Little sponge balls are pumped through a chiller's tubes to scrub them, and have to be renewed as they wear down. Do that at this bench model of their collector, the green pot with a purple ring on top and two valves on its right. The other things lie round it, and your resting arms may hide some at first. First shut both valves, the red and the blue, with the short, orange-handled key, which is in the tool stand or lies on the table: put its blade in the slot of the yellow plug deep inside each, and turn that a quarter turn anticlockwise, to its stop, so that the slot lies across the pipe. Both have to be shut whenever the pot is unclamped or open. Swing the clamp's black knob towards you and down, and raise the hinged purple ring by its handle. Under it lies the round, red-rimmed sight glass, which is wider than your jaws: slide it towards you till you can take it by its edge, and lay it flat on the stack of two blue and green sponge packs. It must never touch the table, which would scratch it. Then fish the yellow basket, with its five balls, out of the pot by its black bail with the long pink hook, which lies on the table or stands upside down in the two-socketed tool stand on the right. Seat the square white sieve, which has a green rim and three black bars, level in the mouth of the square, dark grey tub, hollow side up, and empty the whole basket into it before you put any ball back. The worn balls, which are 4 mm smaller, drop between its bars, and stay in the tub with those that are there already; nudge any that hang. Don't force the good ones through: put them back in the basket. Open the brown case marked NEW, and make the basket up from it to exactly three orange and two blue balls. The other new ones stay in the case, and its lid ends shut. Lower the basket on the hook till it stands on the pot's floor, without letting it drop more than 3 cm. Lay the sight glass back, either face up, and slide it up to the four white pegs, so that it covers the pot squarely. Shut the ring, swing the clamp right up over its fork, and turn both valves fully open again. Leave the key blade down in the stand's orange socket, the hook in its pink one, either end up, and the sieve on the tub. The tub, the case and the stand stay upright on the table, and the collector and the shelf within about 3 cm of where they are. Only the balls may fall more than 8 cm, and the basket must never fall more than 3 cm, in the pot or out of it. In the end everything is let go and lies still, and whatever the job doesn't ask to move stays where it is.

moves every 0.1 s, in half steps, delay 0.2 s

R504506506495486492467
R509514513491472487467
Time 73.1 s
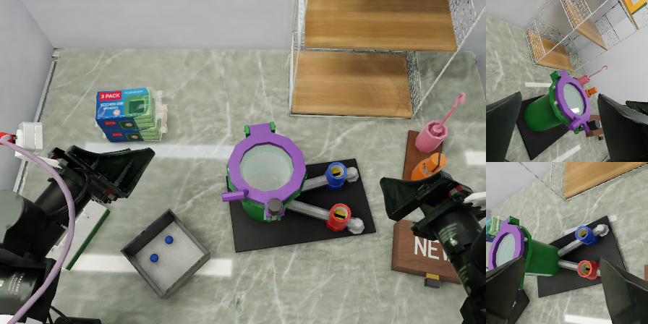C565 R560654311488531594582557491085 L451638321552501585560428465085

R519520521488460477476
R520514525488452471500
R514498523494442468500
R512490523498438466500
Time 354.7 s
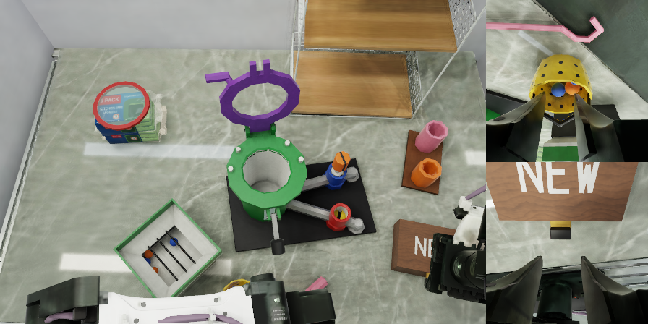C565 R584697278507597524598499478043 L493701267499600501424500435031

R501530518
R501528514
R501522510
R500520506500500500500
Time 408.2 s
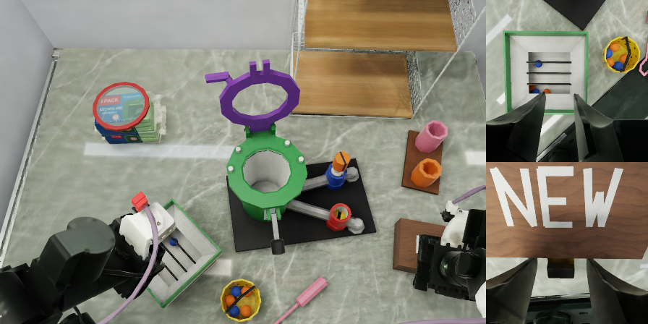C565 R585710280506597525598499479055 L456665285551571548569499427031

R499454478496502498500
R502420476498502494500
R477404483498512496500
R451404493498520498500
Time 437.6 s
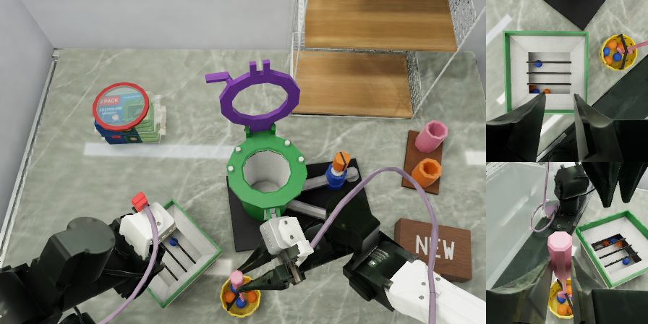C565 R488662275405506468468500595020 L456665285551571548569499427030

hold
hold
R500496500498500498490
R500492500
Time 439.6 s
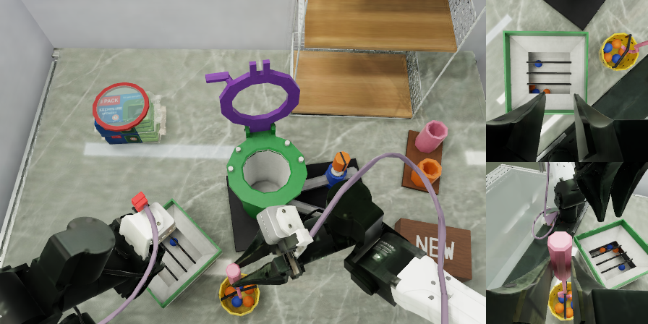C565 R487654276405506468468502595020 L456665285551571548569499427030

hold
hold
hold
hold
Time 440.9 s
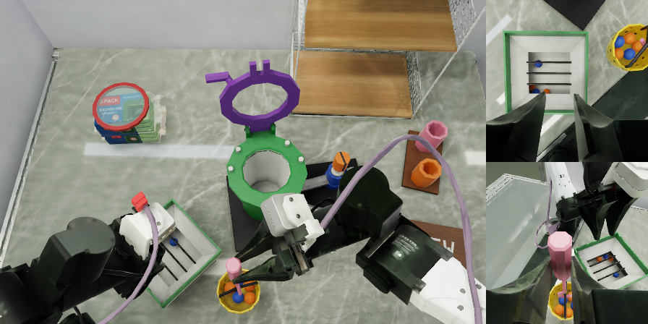C565 R488636275405506470470500595020 L456665285551571548569499427030

R519424521491522493490
R519426519489522491490
R522426525489522491490
R522424529489520493490
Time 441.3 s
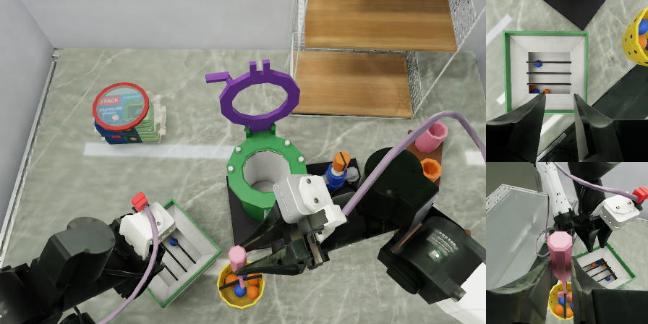C565 R490620276403506475475499597020 L456665285551571548569499427030

R519436553490522495490
R515450573490522495490
R510478596489522493490
R511494606490520495490
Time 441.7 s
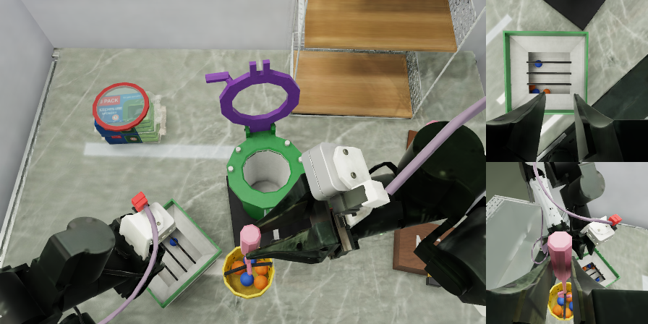C565 R494605278402504482482497598020 L456665285551571548569499427030

R507510584492514495490
R509516582494510496490
R509516582496510496490
R509510570498508498490
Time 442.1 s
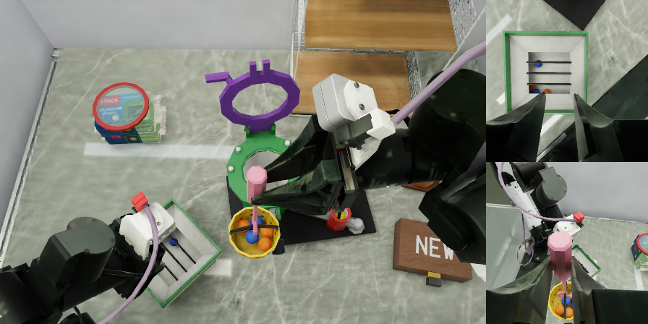C565 R495601292400505493493500600020 L456665285551571548569499427030

R509514580498510498490
R510516586498510498490
R509512574500508498490
R511514583500510498490
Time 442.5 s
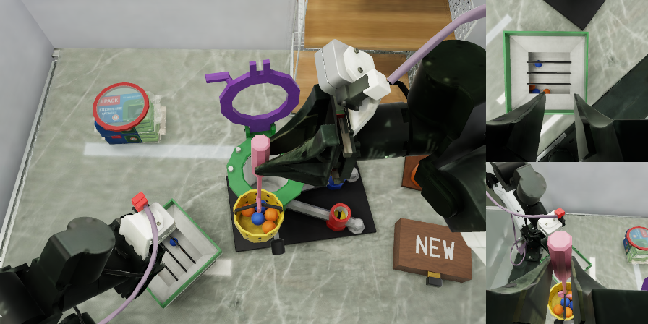C565 R497602303400506498498502600020 L456665285551571548569499427030

R512516587500508498490
R511512573502508500490
R511514577504508500490
R509514570504508500490
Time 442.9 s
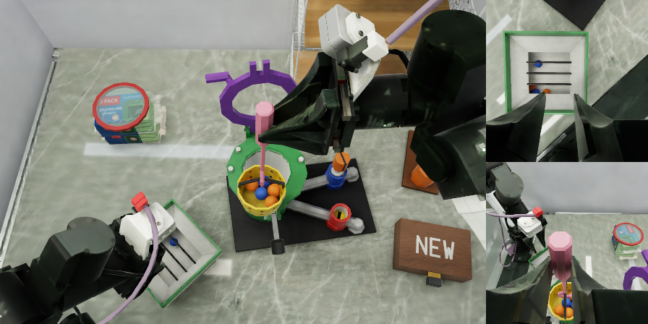C565 R499602313400506503503503600020 L456665285551571548569499427030

R509504570508506501490
R508504564508506501490
R507514552508504501490
R507522542506504500490
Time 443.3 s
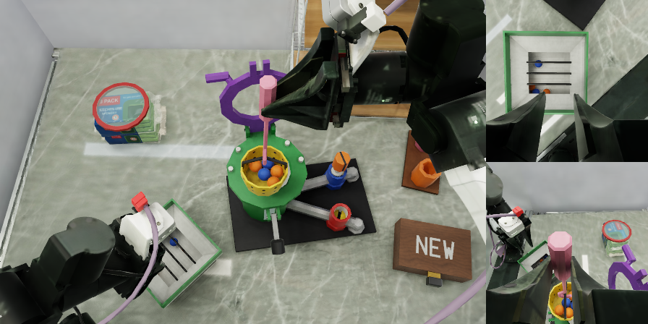C565 R500603323400506507507503600020 L456665285551571548569499427030

R506524536506504500490
R504526534506502500490
R504532532
R502540528500502498490
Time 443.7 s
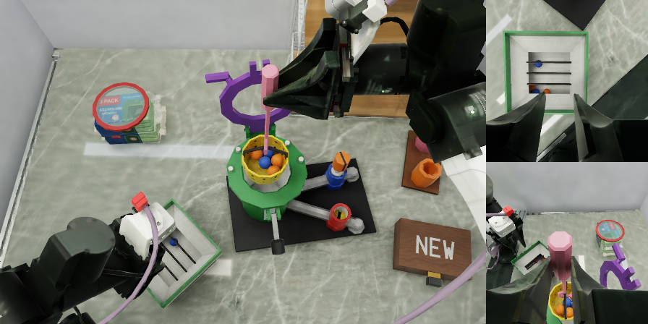C565 R501603325400506508508502600020 L456665285551571548569499427030

R504546526
R504550524
R503542522
R503530520
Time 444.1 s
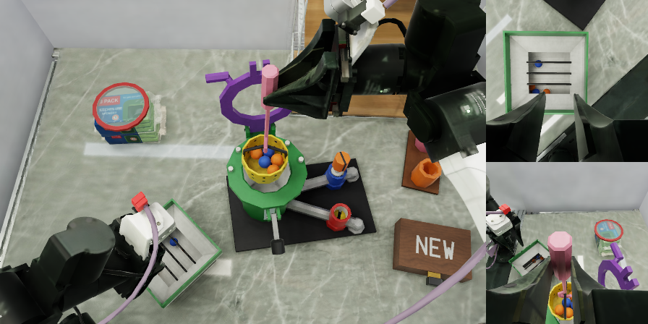C565 R501605326400506508508502600020 L456665285551571548569499427030

R505518516
R505516516
R505518516
R505518516
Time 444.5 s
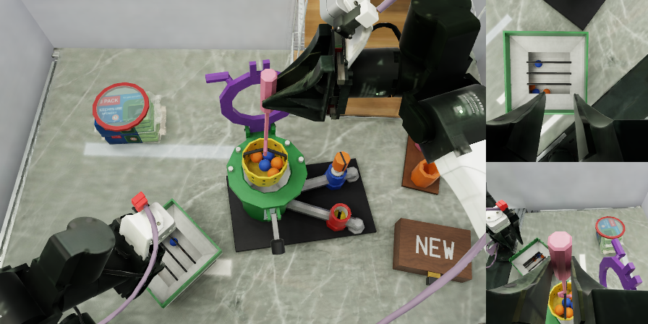C565 R500607327401506508508503600020 L456665285551571548569499427030

R505516514
R505510510
R500506506
R500504502
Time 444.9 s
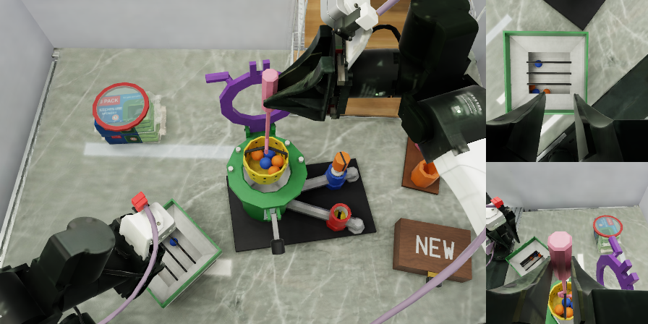C565 R501609328401506509509502600020 L456665285551571548569499427030

R498504500
hold
hold
hold
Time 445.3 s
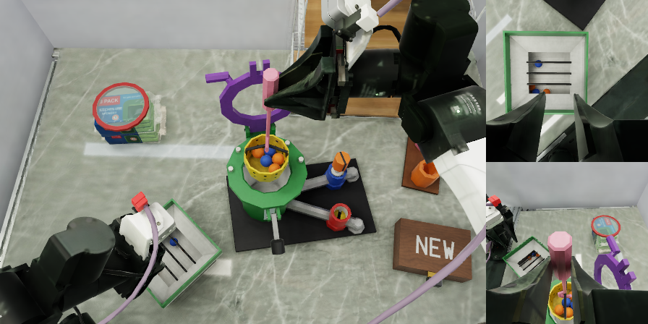C565 R501609329401506509509501600020 L456665285551571548569499427030

R502502502
R502504502502500500490
R504510504
R504514504504500500490
R506518504
R504516500
R504516496
R504512494506498502490
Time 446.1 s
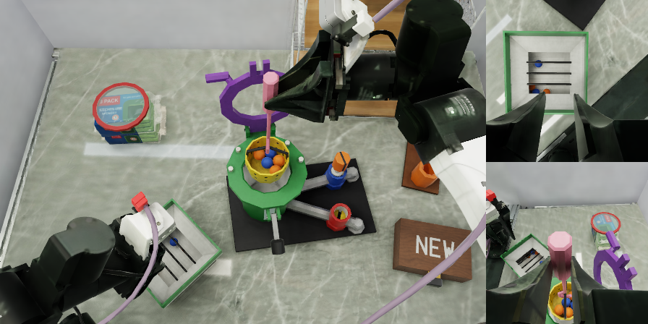C565 R501613330401507509510502600020 L456665285551571548569499427030

R503506492510498503490
R503498490512498505490
R505510488512498505490
R505520486512498505490
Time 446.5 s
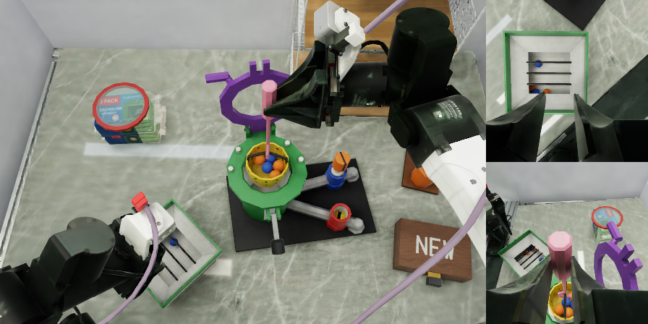C565 R501619331401508509510503599020 L456665285551571548569499427030

R505530486510500503490
R505536488510500503490
R503536490510500503490
R503538492512500503490
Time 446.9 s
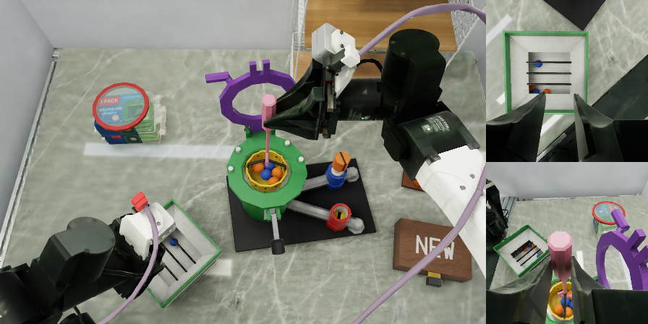C565 R501629330401508509509502600020 L456665285551571548569499427030

R504538494512500505490
R504538494512500505490
R504538494512500505490
R502536496512500503490
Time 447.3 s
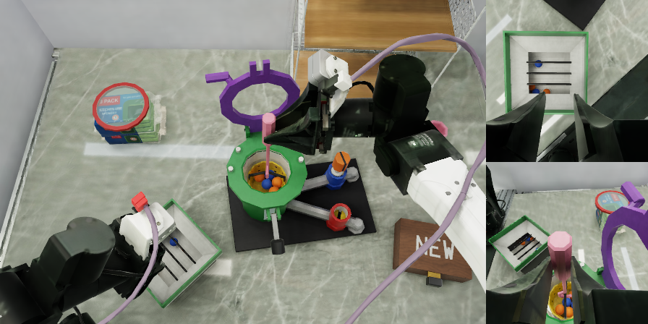C565 R502639330401508509509503600020 L456665285551571548569499427030

R502532496510500503490
R502532498506500502490
R500528500506500502490
R500526504
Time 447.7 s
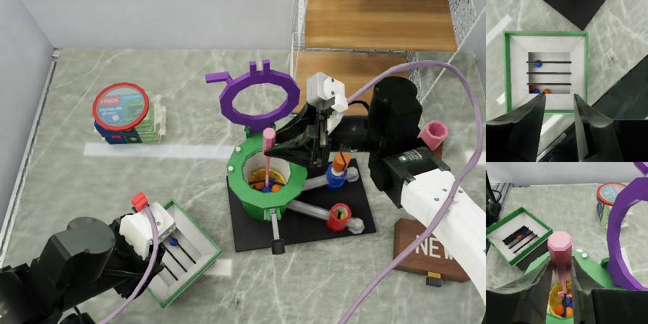C565 R502648329401507509509501600020 L456665285551571548569499427030

R498526506
R499530508
R498534506
R498532506
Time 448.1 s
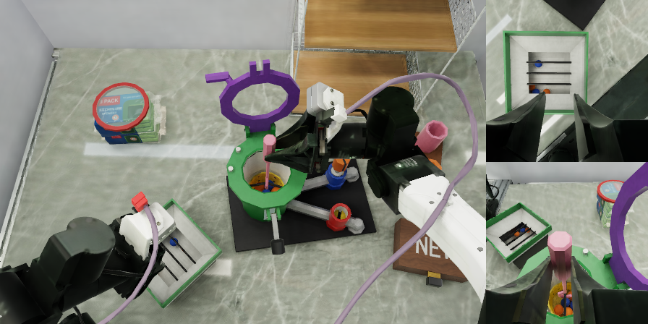C565 R502652328401506509509499600020 L456665285551571548569499427030

R498524504
R498522504
R498524502498500500490
R498522502
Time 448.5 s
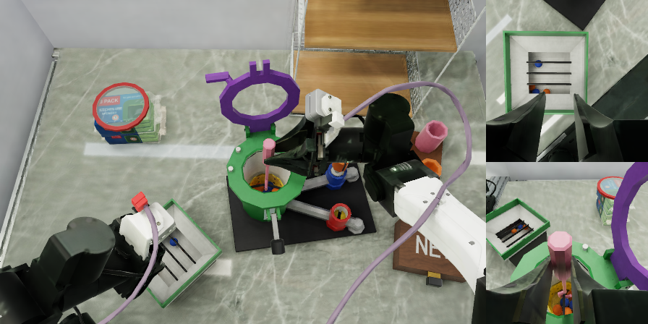C565 R502655329401506509509498600020 L456665285551571548569499427030

R498524500494500498490
R500524498492500499490
R500524496492500499490
R500522498492500499490
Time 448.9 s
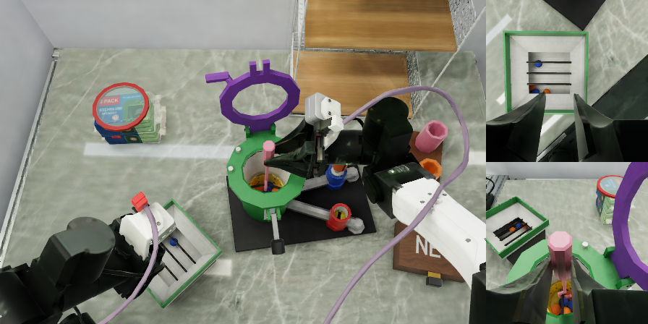C565 R502657329401506509509497600020 L456665285551571548569499427030

R498518500494500498490
R498514500494500498490
R498512500
R498512500494500498490
